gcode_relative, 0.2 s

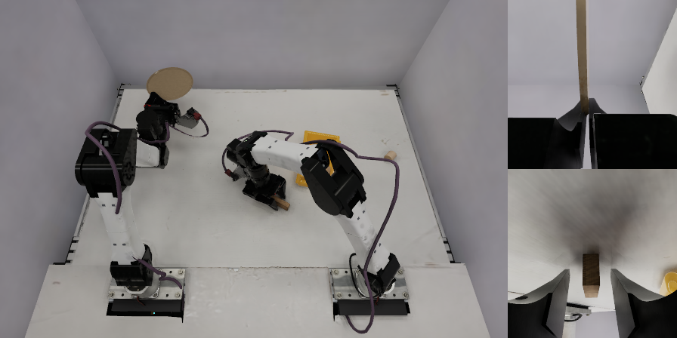R 245 -64 21, -13 -21 -97, 86 -51 0, 45. L 562 340 159, 100 -1 -2, -2 0 -100, 5. Camera -115 15 870, 49 0 -87, 0 -100 0

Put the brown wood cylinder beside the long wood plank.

T1 G91 G1 X0.2 Y-0.1 Z-0.4 A0.0 B0.0 C0.0 S45.4
T2 G91 G1 X0.0 Y0.0 Z0.0 A0.0 B0.0 C0.0 S0.0
